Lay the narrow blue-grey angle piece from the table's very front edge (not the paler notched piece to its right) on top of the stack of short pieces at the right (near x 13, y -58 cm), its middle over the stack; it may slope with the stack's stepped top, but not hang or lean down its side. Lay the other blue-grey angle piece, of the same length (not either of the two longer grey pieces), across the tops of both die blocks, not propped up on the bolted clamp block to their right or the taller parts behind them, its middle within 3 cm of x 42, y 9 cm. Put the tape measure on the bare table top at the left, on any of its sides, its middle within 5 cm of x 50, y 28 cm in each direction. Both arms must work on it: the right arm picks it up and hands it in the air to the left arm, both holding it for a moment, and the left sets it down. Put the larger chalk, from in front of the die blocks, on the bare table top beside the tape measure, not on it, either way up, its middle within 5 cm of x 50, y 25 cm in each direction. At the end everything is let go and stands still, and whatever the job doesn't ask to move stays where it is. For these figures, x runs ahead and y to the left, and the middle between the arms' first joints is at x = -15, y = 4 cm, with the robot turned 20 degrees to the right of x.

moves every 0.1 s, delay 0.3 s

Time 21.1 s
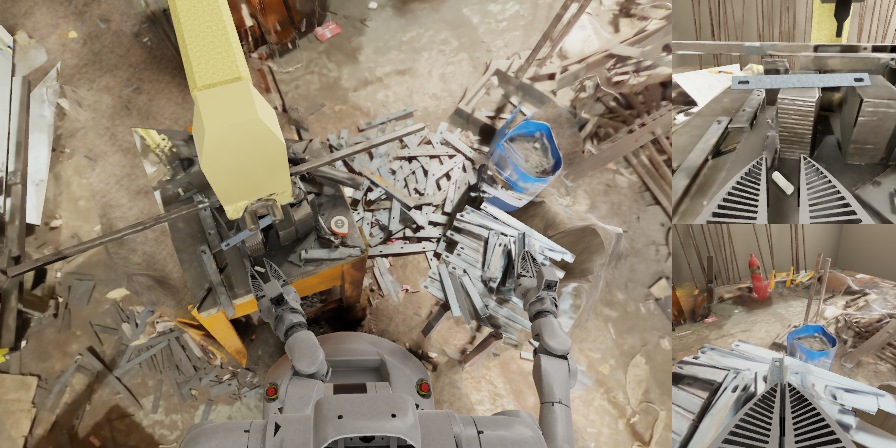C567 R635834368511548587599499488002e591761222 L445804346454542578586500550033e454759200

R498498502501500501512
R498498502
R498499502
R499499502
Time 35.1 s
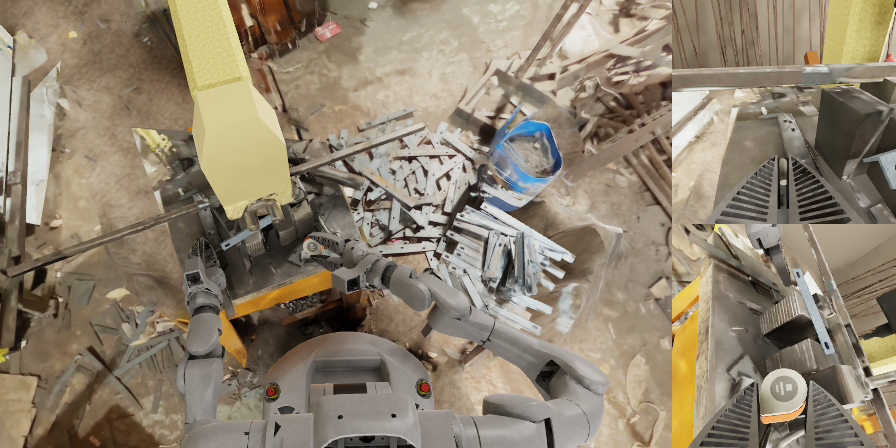C567 R478792355426547549490421561051e608753259 L404801364477543587597500525008e424756204

R474499486517495496500 L480504525501503501500
R474498488518495496500 L485506523501502500500
R475497489518495497500 L493507517
R475497489518494497500 L497507512
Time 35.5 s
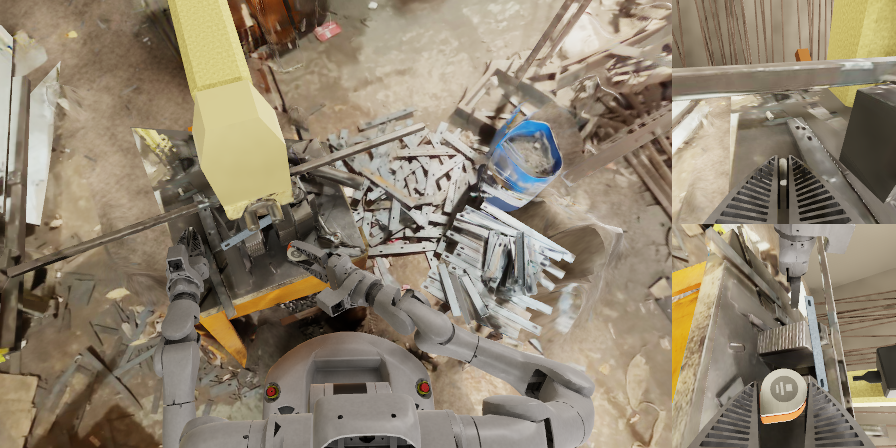C567 R468791349424537554482409537051e604756254 L395805373483543589598500519008e417756212

R474497488518494496500 L499505507
R474497489518495496500 L498501504
R474496490519495497500 L498501502500500501515
R475496491519495496500 L499500501500500501515
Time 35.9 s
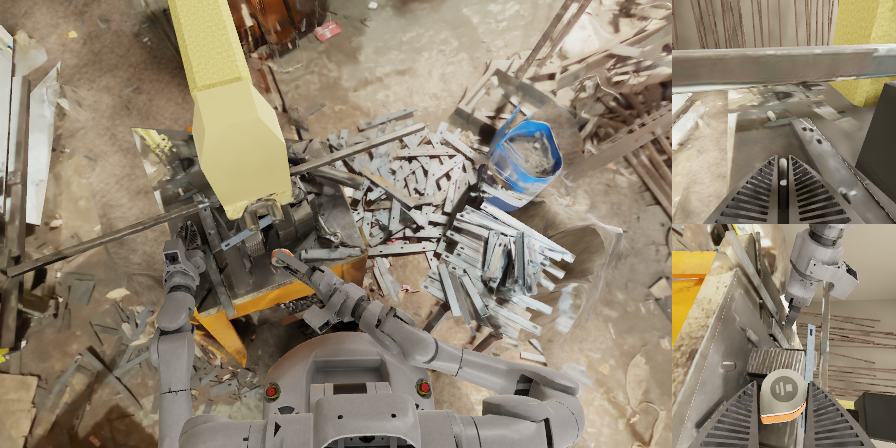C567 R457790343421524557475403506051e599759252 L393808377484543589598499518008e415757217

R475497491518495496500 L498500501500500501510
R475495491518495497500 L497501501
R475497492519495496500 L497497497
R475498493519495496500 L497494494
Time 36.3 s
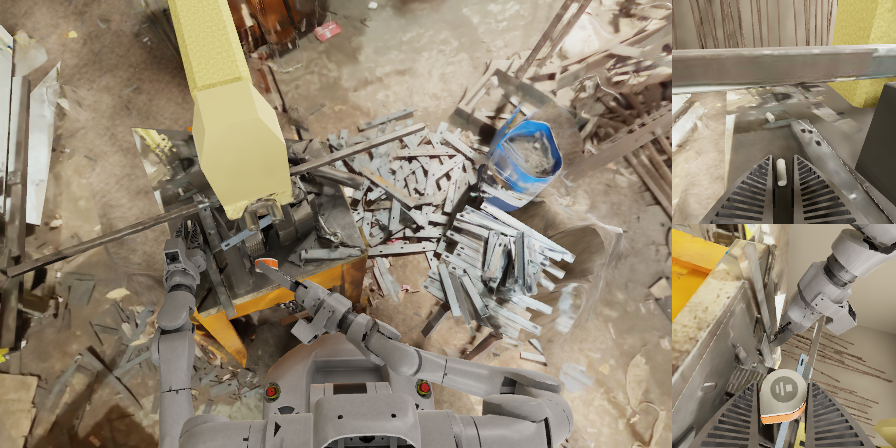C567 R448789338418512556471407478051e593762252 L394808378485542589599499517020e415757217

R475499494519495496500e477508502 L499487487
R475500496519495496500e475507503 L503482481500500499500
R476502495518495497500 L510482477499502496500
R478502495518495497500 L514484475498504494500
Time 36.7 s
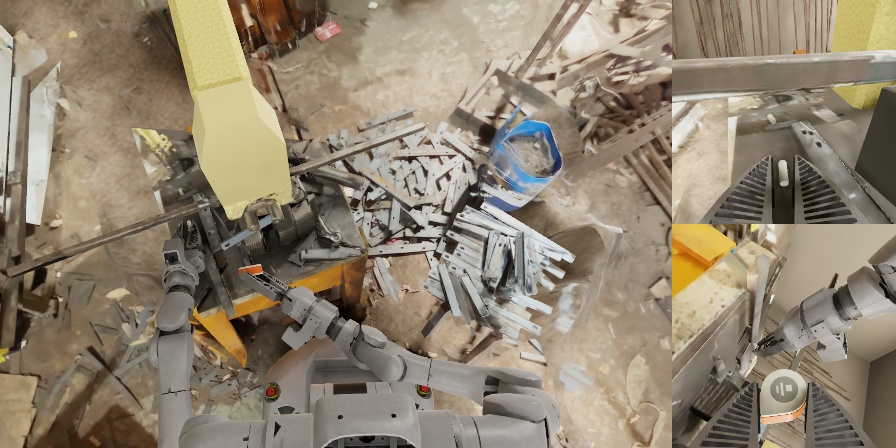C567 R439788335415502552470417454051e587765253 L394805376484542589599500517021e415756214

R481500497519495496500 L518484474497505493500
R483499498519495496500 L519485474497505493500
R485499499519495496500 L519484474498506492540
R486499499519494496500 L518484474497506491540e503492481
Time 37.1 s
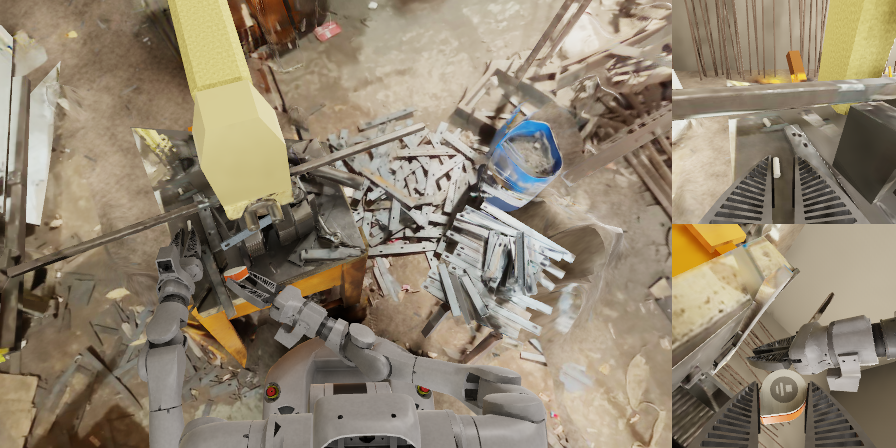C567 R431790332411492544471436429051e577767256 L400796365493545589599492512021e415752205

R488499499519494496500 L515484473496507490540e501491484
R489499499519495496500 L514482473497508489523
R490498499519495496500 L512482473497508489511
R491498499520495497500 L511482473496508488500
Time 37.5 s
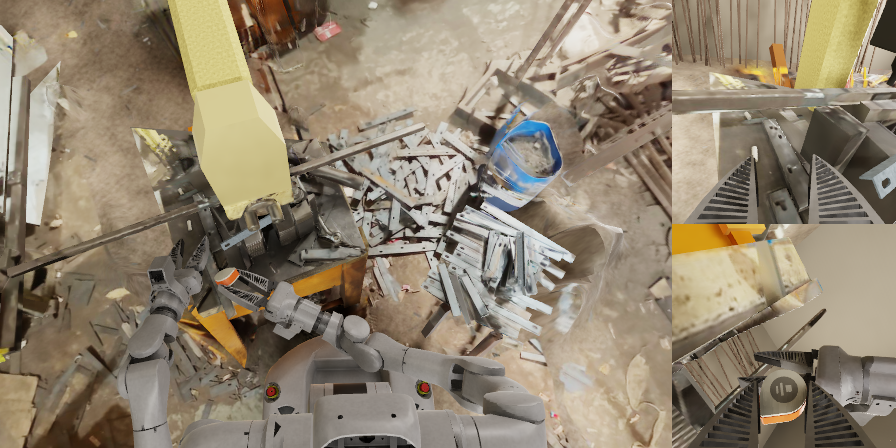C567 R427791331407487535474456414051e570767260 L406790356506548588598480504069e415748199

R492498499519495497500 L511485473496508489500
R492498499518495496500 L510489473496507490500
R494497500513496497500 L510495474497506491500
R495497500509498499500 L509499475497505492500e493481486
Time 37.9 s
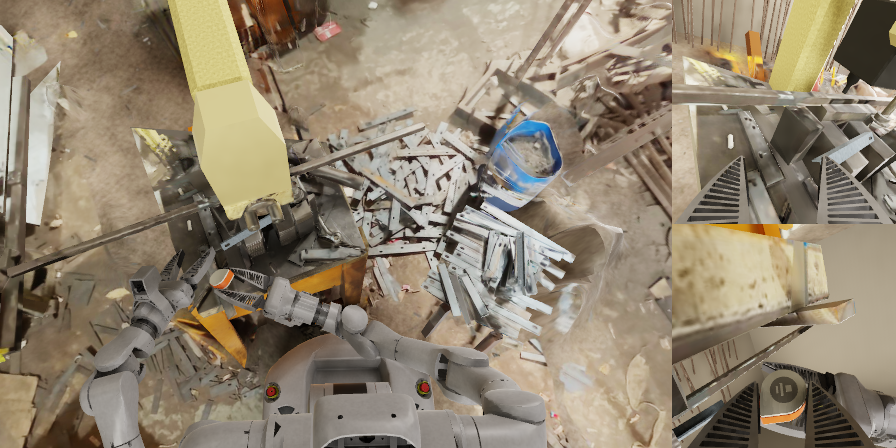C567 R424791331404482523479485403051e561765265 L412781344527548584592462492079e412742193

R496498499505498499500 L508504479498504494500e494482487
R497498499 L507508483499503496500
R498499499 L506511490
L503514495
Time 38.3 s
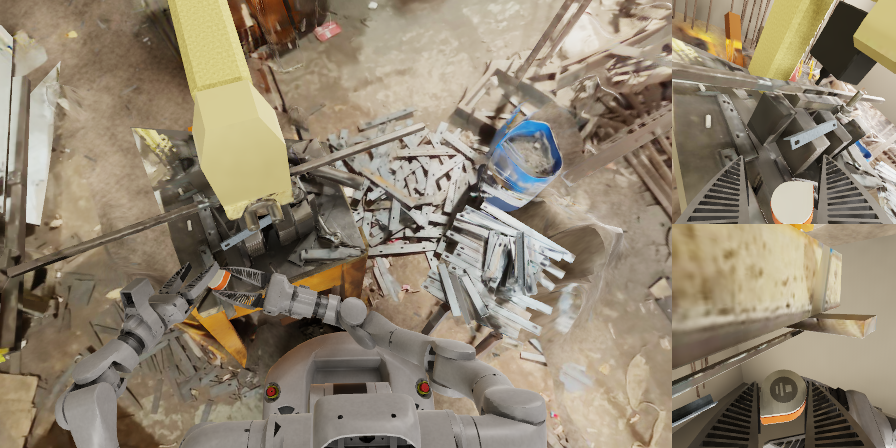C567 R423791331404482519482495402051e557764267 L417780336537547580587453487079e411737190

L503512498
L502511498
L500506499
L499505500
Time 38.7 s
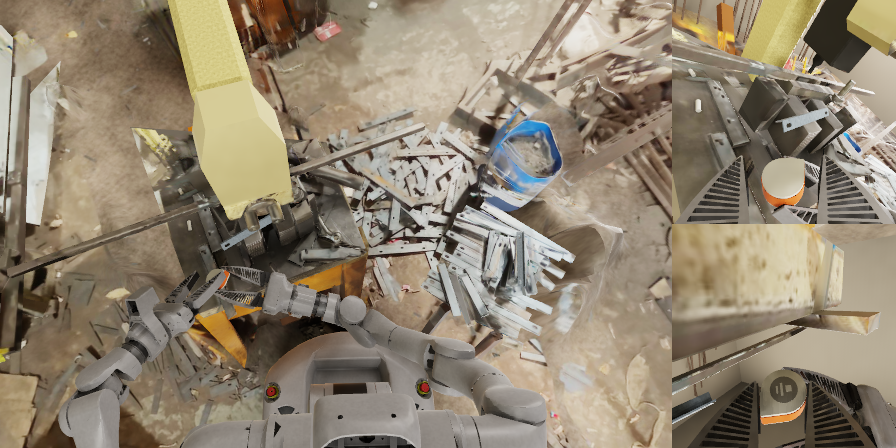C567 R422790331403481518482495402051e557764268 L420784333540547579586451486079e411735187

L499506500
L499505500
L499505499
L499506499
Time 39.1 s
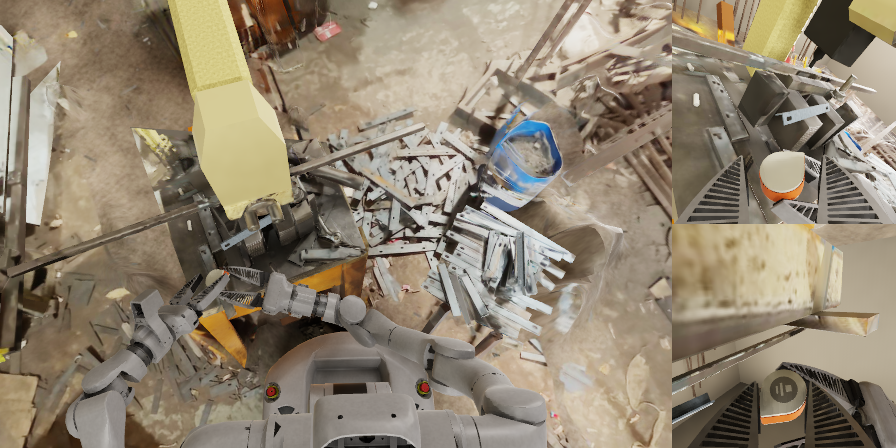C567 R422791330403482518483496402051e557764268 L422787332540546579586451486079e412735186

L499505500
L498504500
L498504500
L498503500500499501495
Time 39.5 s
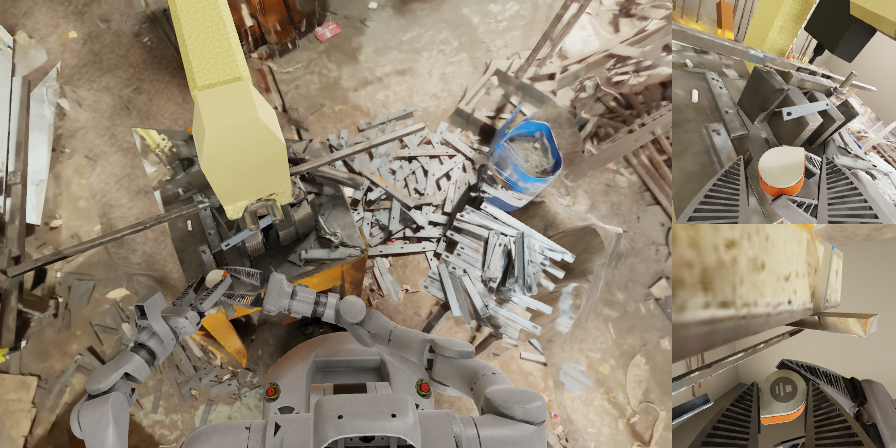C567 R422791330403482518483496402051e557764268 L423788332540546579586450486079e413735186

L497502500500499501495
L497501501500500501491
L497501501500500501491
L497501501500500500491
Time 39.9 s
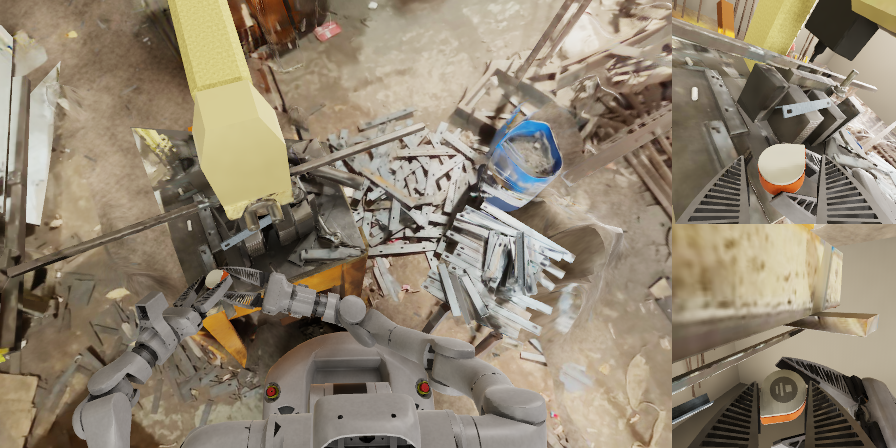C567 R422791330403482518483496402051e556764268 L423789332539547579586451486072e413736186

L497501501500499500491
L497501501500499501491
L498500501500500501491
L498500501500500500491
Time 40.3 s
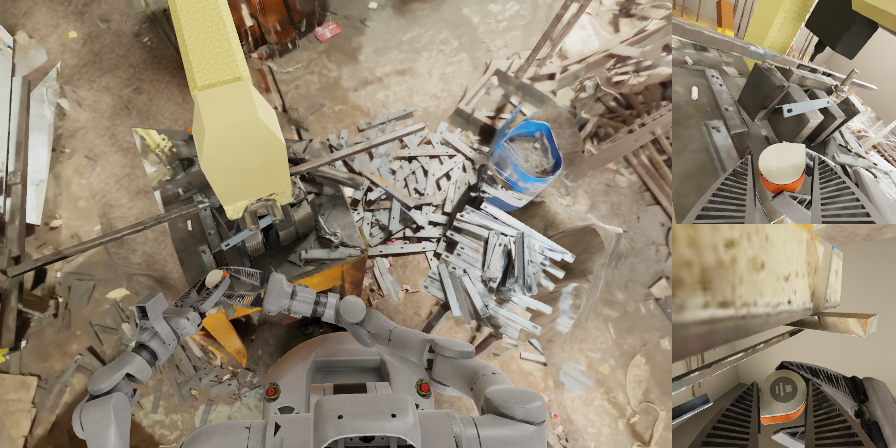C567 R422791330403482518483496402051e556764268 L423789332539547579586450486059e413735186

L498500501500500500491
L498500501500500500491
L498500501500499500495
L498500501500499500495
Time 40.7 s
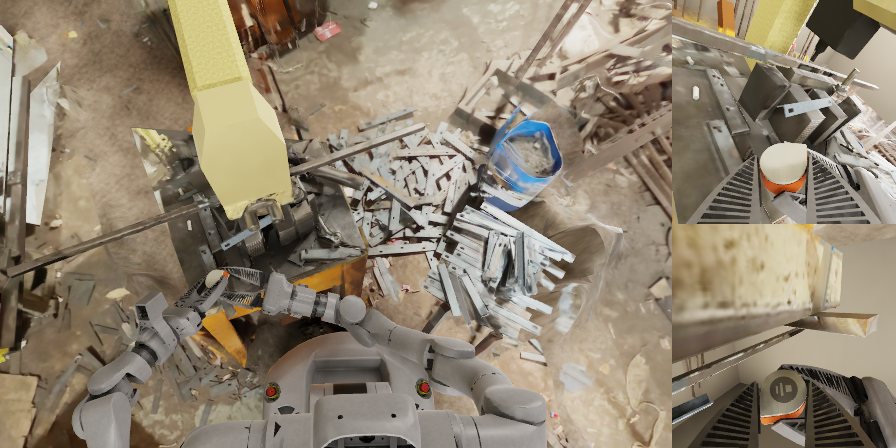C567 R422791330403482518483496402051e556764268 L423789332539547579586451486050e413735186

L499500501500500500495
L499499501500500500505
hold
hold
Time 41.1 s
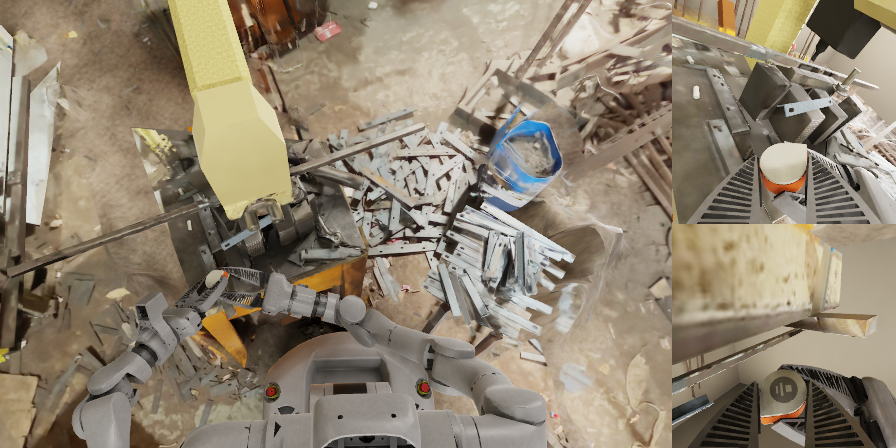C567 R422791330403482518483496402050e557764268 L423789332539547579586451487050e413736186

hold
R500499500500501500522
R500499500500501500522
R501501500500500500513
R501504500
R505503499 L497498502501499501500
R509502499 L494495503501498502500
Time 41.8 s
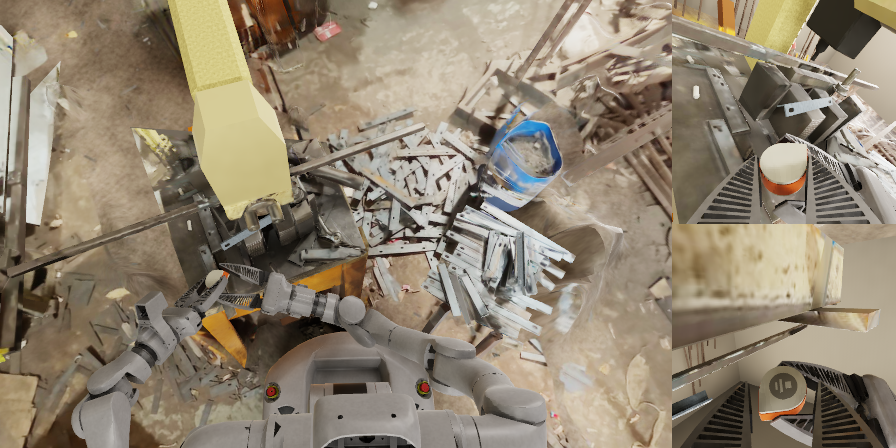C567 R422790330403482518482496402070e557764268 L422789332539547579586451487050e413736186

R518504497 L489492509501497505500
R525506495 L486491513501496506500
R527506494 L483497518501495508500
R526505494 L482503522501494509500
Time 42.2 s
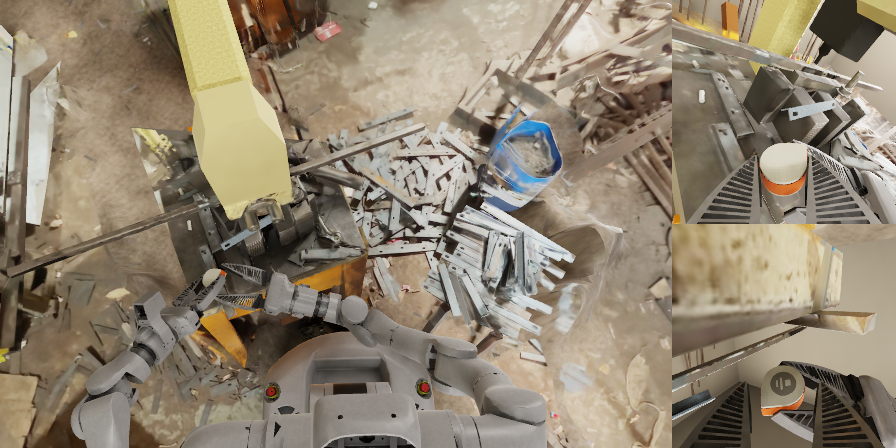C567 R425790330403481518483497402070e560764268 L419788333535549580588454489050e413736187

R521500496 L480508525501493511500
R517496497 L479510527502492511500
R514494497 L479508528502492511500
R513494497 L478508527502492511500
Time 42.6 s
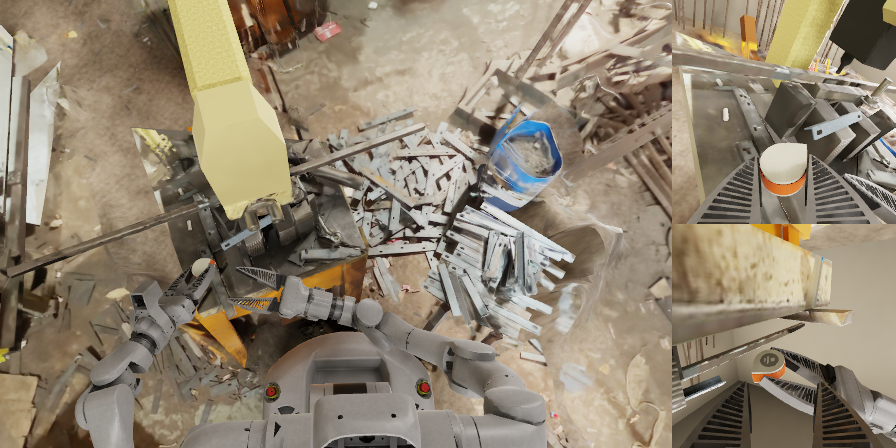C567 R435789328403481518483497402070e571765267 L410790342519552583595467499050e413741191

R513494497 L477509527502493512500
R513493498 L477511526502492512500
R512493499 L477513526502492512500
R511493499 L478515525502492511500
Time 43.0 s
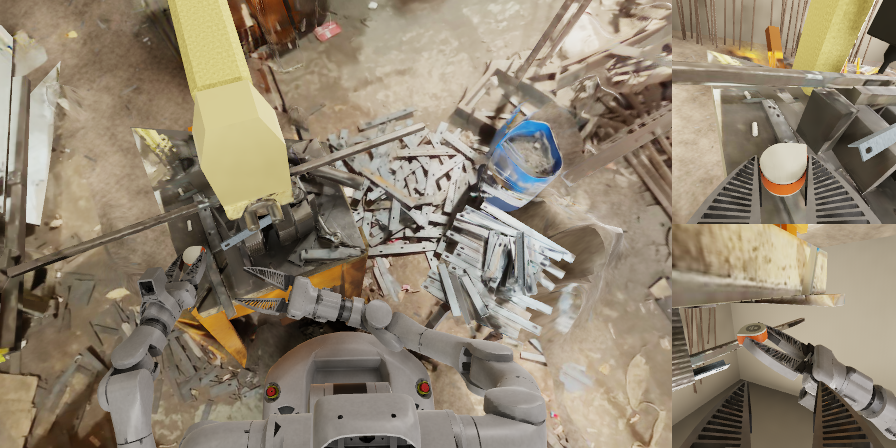C567 R439786327403481518483496402070e578764267 L403795351504553585598481508050e414746197

R508496499 L481515522502493509500
R506499499 L484515520502495508500
R503501500 L489513515501497505500
R502502501 L494511511
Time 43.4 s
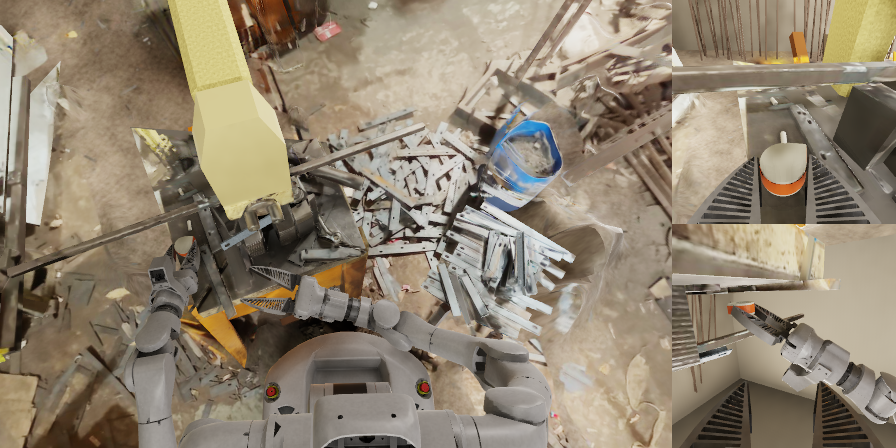C567 R443782326403481518483496402070e584762267 L394803361485551585598497519050e415751205

R501502501 L497506506
R501502500 L498503503
R501502500 L499500501501500501519
R501502501 L499499501501500501519
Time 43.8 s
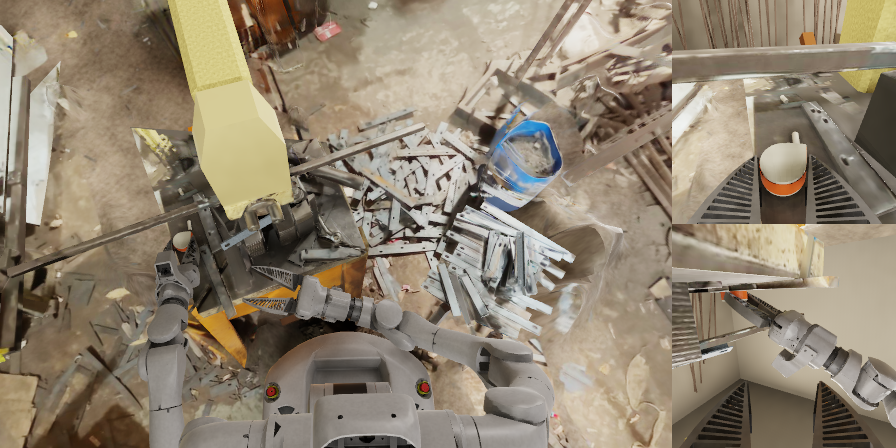C567 R444782326403481518483496402070e586762267 L391807364482551584598499521050e415753208

R500502500 L500500500500500501512
R500502500
R501503500 L500497497
R501503501 L500493494
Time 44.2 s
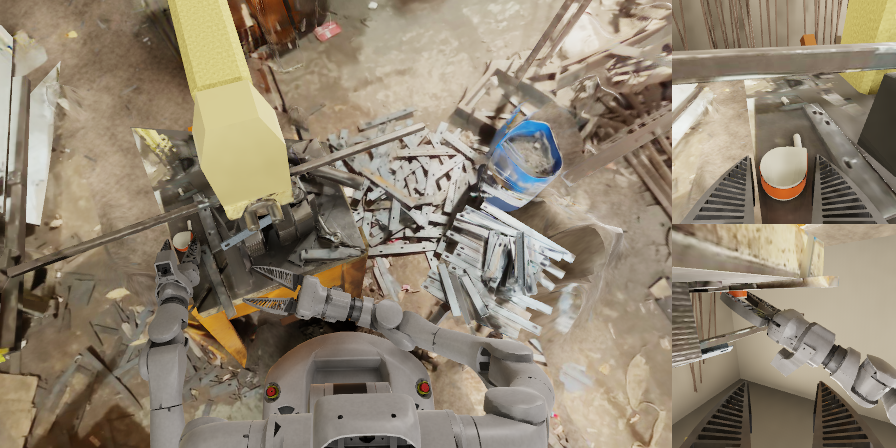C567 R444782326403481518483496402070e586762267 L391807365482550585598499521067e415753209

R501502500 L501485488
R500502500 L504481485
R500502500 L504486488
R500502500 L503490490
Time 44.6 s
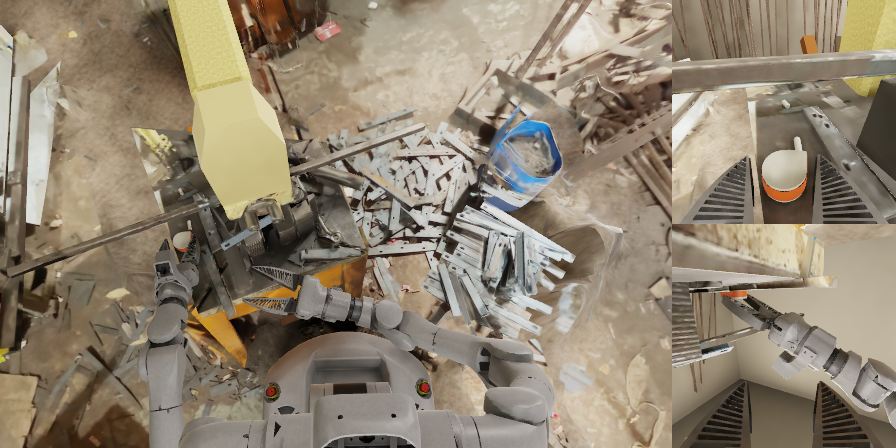C567 R444782326403481518483496402070e586762267 L391803363482550585598500521067e415753207

R500502500 L502490490
R501502500 L502491491
R501502500 L503493492
R500503500 L502495493
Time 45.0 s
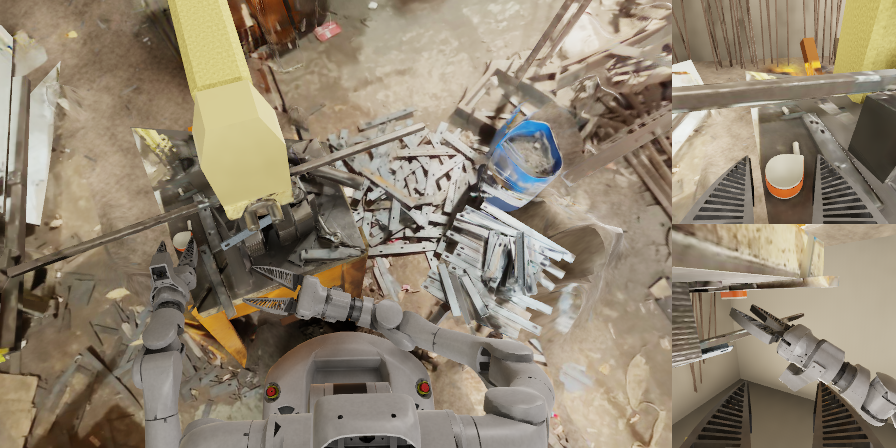C567 R444782326403481518483496402070e586762267 L392796360482550585598500521067e416751203

R500503501 L502497494
R500502500 L501497495
L501497495
L501497496
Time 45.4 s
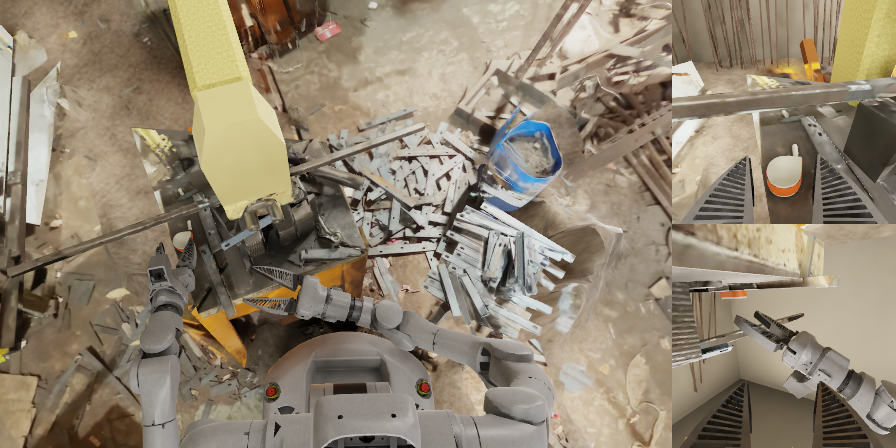C567 R444782326403481518483496402070e586762267 L393793357482550585598500521067e416750201

R501503501 L501497496
R501503501 L501498496
R500502500 L501500497
L501502498
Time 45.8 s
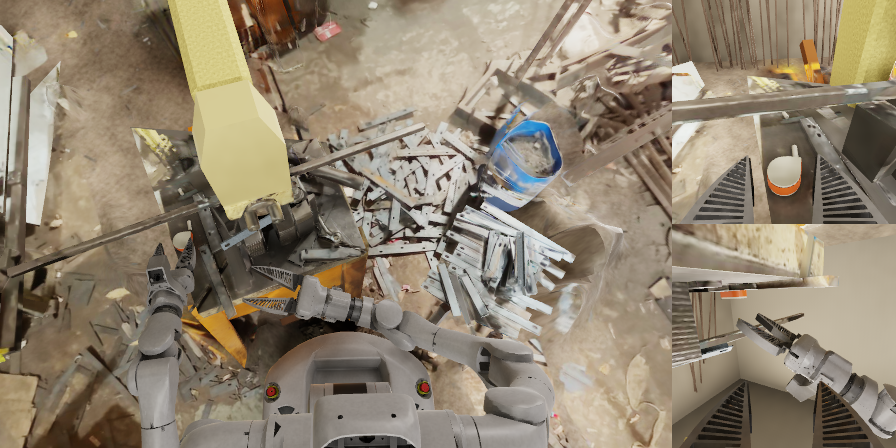C567 R444782326403481518483496402070e586762267 L393792356482550585598500521067e416750201

L501502498
L501502498
L501501498
hold
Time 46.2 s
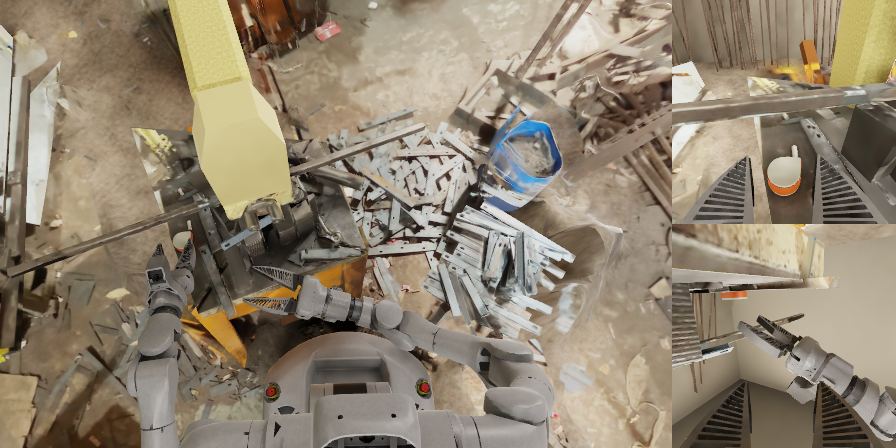C567 R444782326403481518483496402070e586762267 L393791356482550585598500521067e417750200

L501502499
L500502499
L500502498
L500502498
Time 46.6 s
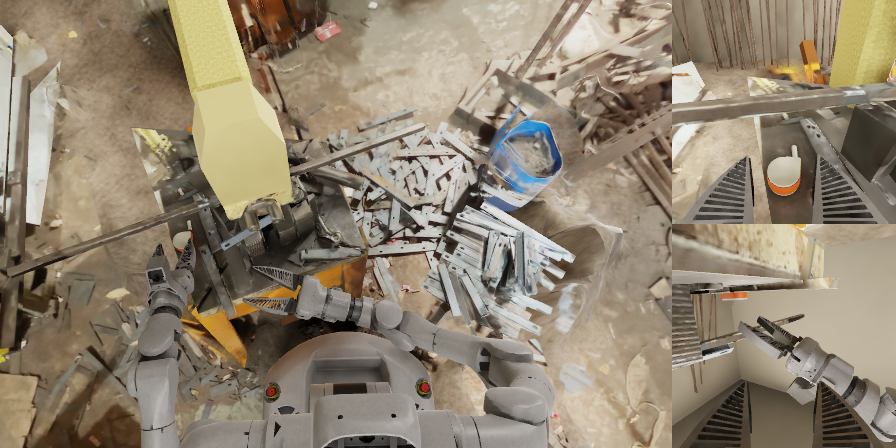C567 R444783326403482518482496402070e586762267 L393791356482550585598500521067e417750200

L500502499
L500502499
L501502499
hold
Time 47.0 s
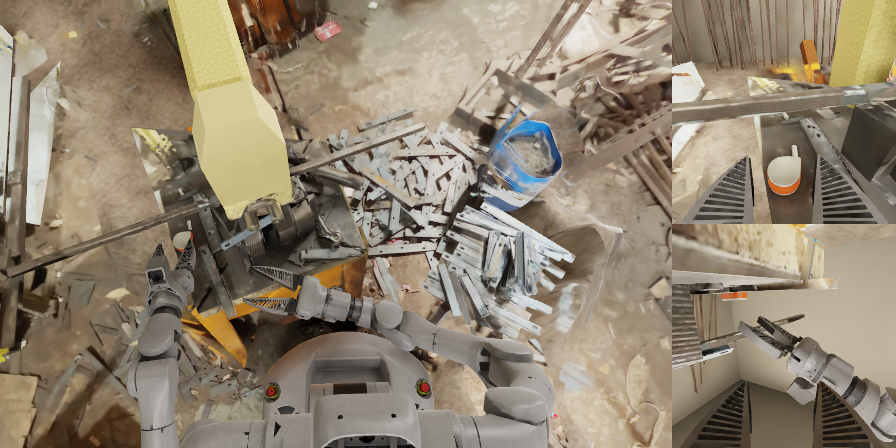C567 R444783326403482518482496402070e586762267 L393791356482550585598500521067e417750200

hold
hold
hold
hold
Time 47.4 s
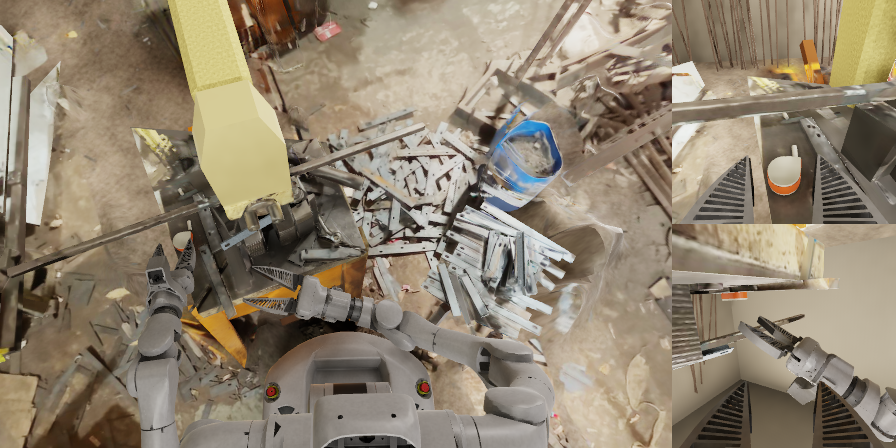C567 R444783326403482518482496402070e586762267 L393791356482550585598500521067e417750200

done
